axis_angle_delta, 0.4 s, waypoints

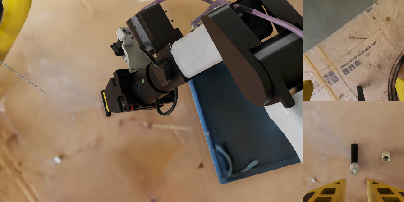R 311 -215 44, -9 33 -94, 22 -91 -34, 23. L 275 503 658, 45 -1 -89, 1 -100 2, 94. Camera -9 2 1289, 25 -21 -95, -2 -98 21

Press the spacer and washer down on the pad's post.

right position: -0.1 0.4 -0.2; rotation: 0.90 -0.38 -0.19 2.1; gripper: 2.4
left position: 0.0 0.0 0.0; gripper: 9.4
